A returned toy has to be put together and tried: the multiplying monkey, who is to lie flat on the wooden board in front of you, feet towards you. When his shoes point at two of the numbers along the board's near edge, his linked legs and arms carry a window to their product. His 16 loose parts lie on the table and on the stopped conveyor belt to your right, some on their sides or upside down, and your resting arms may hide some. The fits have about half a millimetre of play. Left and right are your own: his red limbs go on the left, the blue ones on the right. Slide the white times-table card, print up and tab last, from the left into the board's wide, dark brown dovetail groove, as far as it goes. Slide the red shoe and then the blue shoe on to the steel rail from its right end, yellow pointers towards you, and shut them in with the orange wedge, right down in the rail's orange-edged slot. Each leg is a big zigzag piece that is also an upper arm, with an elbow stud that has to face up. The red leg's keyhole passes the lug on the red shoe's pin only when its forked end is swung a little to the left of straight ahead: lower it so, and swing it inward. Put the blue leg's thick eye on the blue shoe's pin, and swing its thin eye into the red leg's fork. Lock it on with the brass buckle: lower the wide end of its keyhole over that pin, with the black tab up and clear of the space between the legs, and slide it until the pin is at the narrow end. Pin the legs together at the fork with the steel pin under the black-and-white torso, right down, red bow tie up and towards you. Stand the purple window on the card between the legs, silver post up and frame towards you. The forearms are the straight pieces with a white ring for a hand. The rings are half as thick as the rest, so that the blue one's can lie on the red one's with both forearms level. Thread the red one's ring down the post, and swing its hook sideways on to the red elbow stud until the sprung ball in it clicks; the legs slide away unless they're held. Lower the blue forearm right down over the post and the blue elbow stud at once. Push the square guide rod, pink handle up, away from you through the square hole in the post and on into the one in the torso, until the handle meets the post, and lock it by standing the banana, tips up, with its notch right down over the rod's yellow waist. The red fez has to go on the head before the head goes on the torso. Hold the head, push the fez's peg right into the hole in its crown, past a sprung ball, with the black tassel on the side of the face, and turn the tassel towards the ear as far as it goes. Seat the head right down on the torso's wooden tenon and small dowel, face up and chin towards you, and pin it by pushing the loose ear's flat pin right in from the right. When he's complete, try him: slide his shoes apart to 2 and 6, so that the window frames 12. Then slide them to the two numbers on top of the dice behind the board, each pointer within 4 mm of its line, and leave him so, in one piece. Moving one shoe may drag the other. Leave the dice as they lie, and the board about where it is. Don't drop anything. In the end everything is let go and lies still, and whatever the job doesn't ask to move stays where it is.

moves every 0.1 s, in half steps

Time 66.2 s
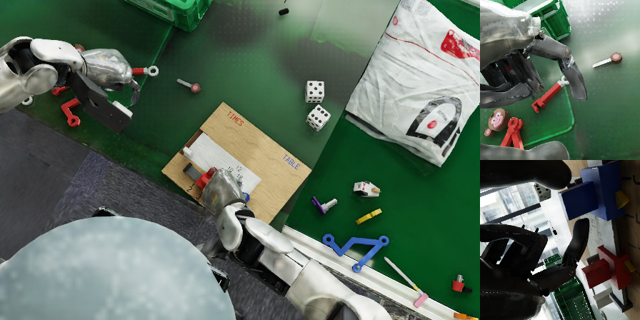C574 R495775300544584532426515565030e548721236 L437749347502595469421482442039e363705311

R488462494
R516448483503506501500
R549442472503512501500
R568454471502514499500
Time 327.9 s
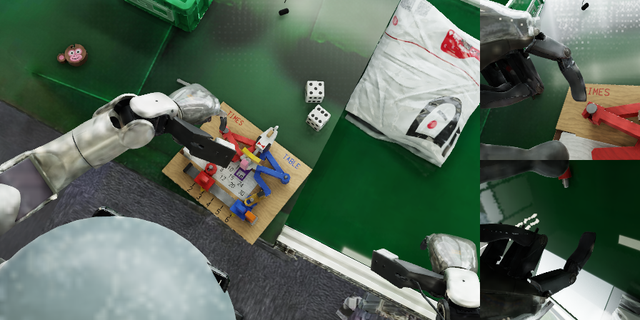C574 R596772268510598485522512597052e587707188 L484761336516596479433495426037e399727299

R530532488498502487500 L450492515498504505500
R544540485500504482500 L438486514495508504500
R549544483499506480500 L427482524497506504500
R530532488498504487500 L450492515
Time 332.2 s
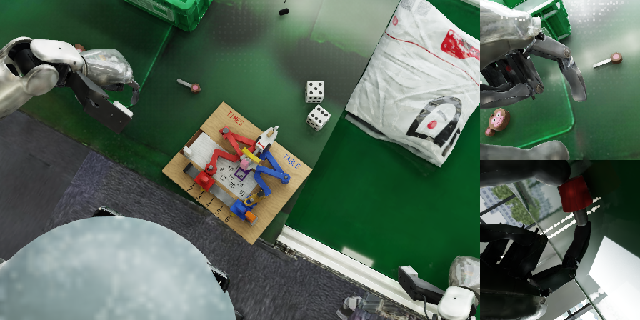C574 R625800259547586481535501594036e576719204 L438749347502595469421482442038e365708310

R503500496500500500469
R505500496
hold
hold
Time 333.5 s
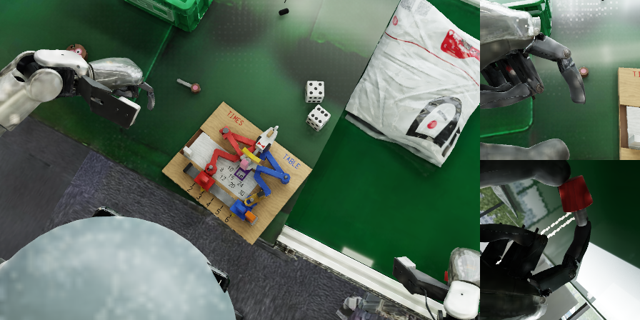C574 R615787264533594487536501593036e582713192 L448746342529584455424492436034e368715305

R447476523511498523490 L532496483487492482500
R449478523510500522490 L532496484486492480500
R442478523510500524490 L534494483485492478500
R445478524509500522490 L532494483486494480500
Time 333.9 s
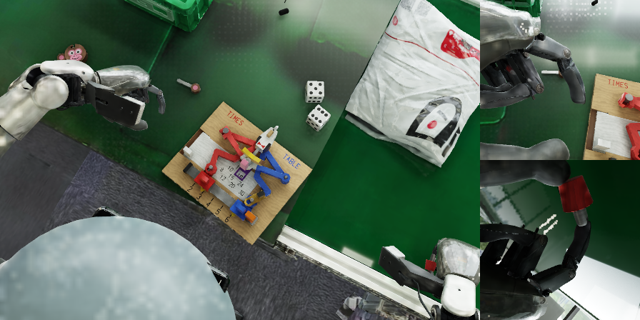C574 R604782270516599495535499594036e583713190 L455745339543574449427496432034e371720301

R447478523509500522490 L532494483486492480500
R442474526510500526490 L534494483485492478500
R445476524510498524490 L532496484487492482500e513516485
R443478525510498524490 L532494484488492479500e513514485
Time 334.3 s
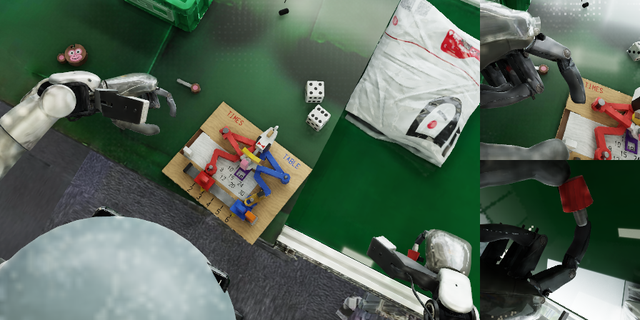C574 R593777274498600501535499594035e582714189 L461743337557562446431499427034e374723297

R438478528510500526490 L533496482488492479500
R442478526510500524490 L532498480487494482500
R442478526509500522490 L533494482486494480500
R439476530510500524490 L534492483485492478500
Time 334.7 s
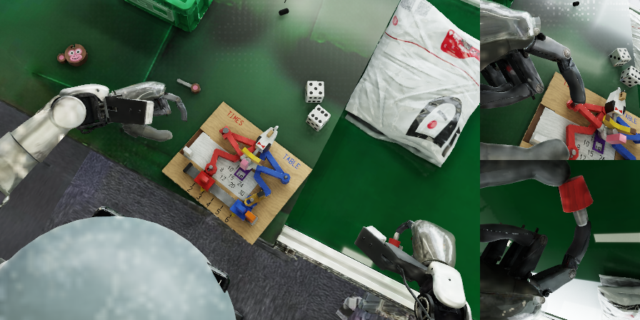C574 R581771280481598509536499593035e580716190 L467742334568548444436502424034e378727293

R442478526510498524490 L532494483486492480500
R442478526510498524490e477524507 L532494483486492480500
R438476528510500526490e473526509 L534492483485492478500
R435480527510500526490 L532494483486494480500
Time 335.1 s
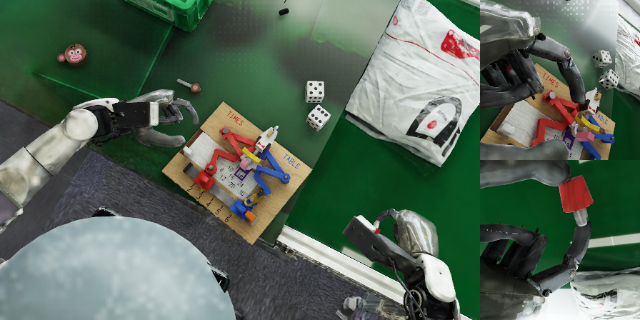C574 R570766285464592515536498593035e577719191 L474741331577532444441502420034e384731288

R440480527510500524490 L532494483488492479500
R439476530512500525490 L534492483487492477500
R441476529512498525490 L533492482486494480500
R440476527510498526490 L534492483486492480500
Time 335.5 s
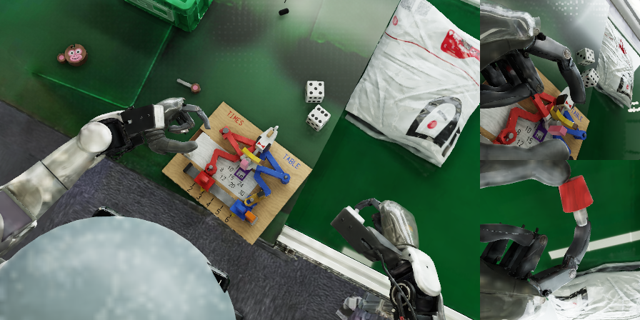C574 R558762291449583522536498593035e572723194 L480740328583515447446503416034e390733283

R439474530510500526490 L534492483485490478500
R440476527510500524490 L532494483486492480500
R440476527510500524490 L517496489492496488500
R438474528510500526490 L507496497
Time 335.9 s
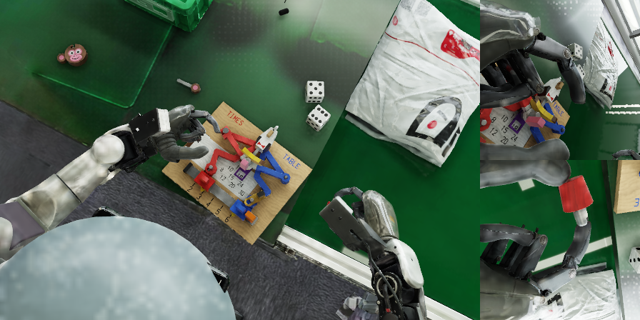C574 R547757296435571527536498593035e567727197 L484739325586503450450502414034e395735279

R440476527510500526490
R440476527510500526490
R439474530510500526490
R441476529510500524490
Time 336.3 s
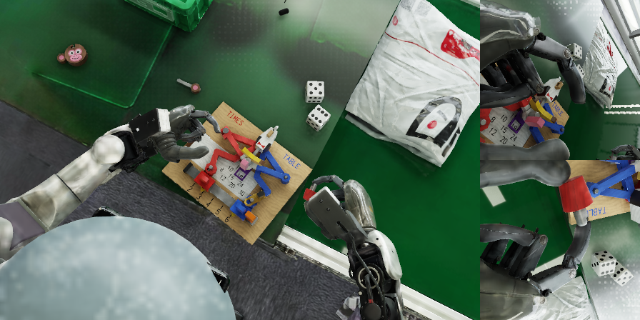C574 R535752302424556532537497593035e560730201 L485739325587502450450502413034e395735279

R440476527510500526490
R436474529511500528490
R442476526510500524490
R440474527510500524490
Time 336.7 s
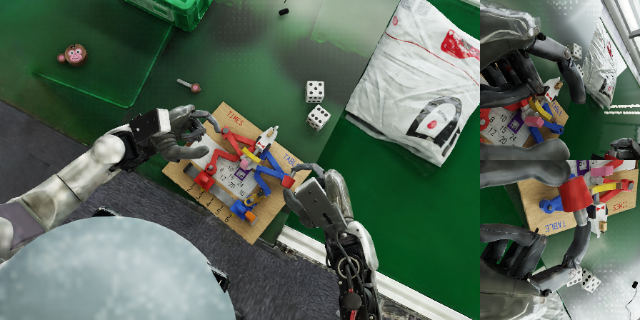C574 R524747307416540536538497593035e552733205 L485739325587502450450502413034e395735279

R436474529511498528490
R437474526510498526490
R440474527510500524490
R438472528510500526490
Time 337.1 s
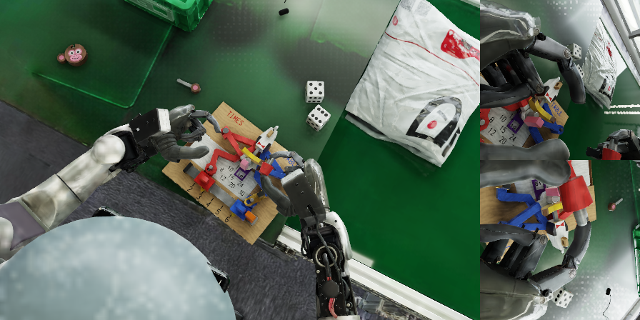C574 R513742312410521538538497592035e544735211 L485739325587502450450502413034e395735279

R442474526510498524490
R463482516507498514490
R471484514505500511490
R472486516503500512490
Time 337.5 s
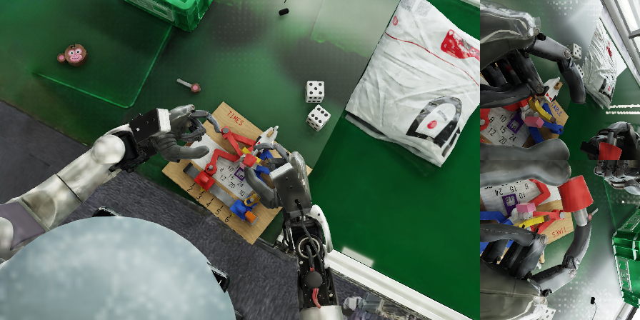C574 R506739316408510538538497592035e537735214 L485739325587502450450502413034e395735279

R469484515506500513490
R475486512505500511490
R478488510503500507490
R484490508503500505490
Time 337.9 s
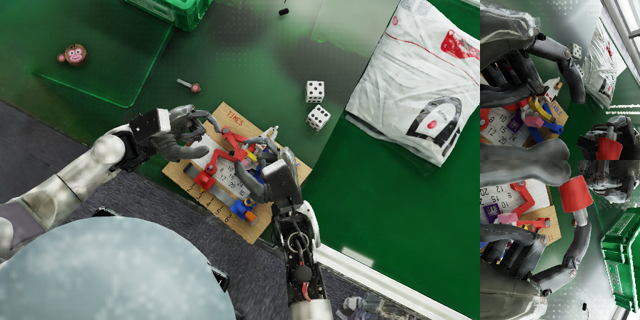C574 R501737318408503539539497592035e533735217 L485739325587502450450502413034e395735279

R486490507503498505490
R487492506503500505490
R486492507503500505490
R486492507
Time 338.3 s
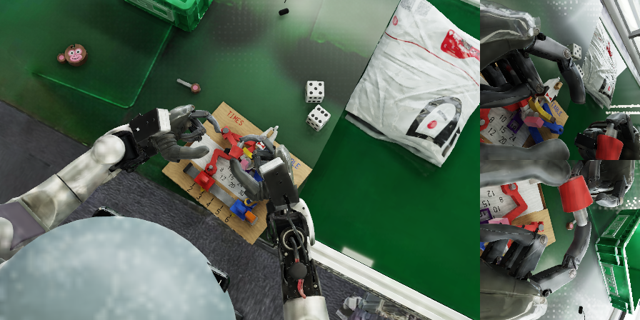C574 R499736319408500539539497592035e532734218 L485739325587502450450502413034e395735279

R489492505502500504490e505496511
R493494503e508496507
hold
hold
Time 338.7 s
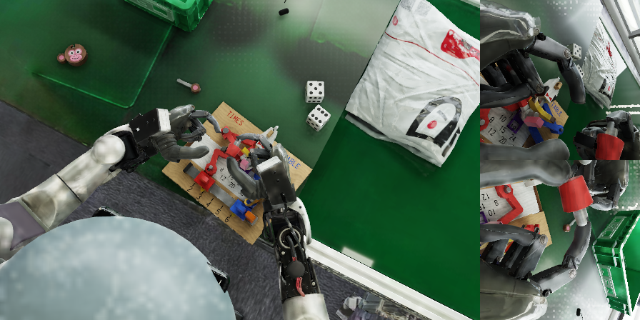C574 R498735319408498539539497592035e532734219 L485739325587502450450502413034e395735278

hold
L512504492499500498493
L523506487498500496493
L525508483498500496500
L517506489
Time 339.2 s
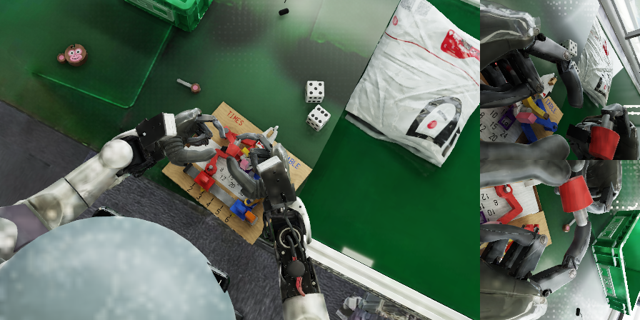C574 R498735319408498539539497592035e532734219 L488739324587500451451503413027e398735278

L514506491497502499500
L512504492
L511502490
L510504493499500498500
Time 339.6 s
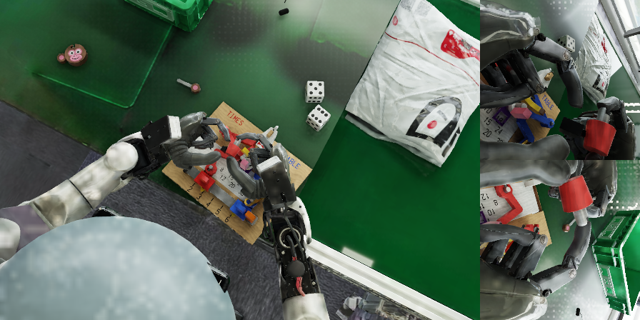C574 R498735319408498539539497592035e532734219 L491740322587498450450503413027e400735277

L508506494
L508504494
L510502493
L506502495
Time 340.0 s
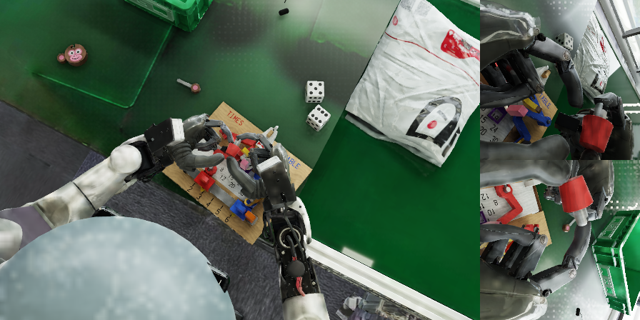C574 R498735319408498539539497592035e532734219 L492740321587497450450503413027e401735277

L503504496499500503476
L502504499499500503476
L500504500500500500495
L500504500500500500495
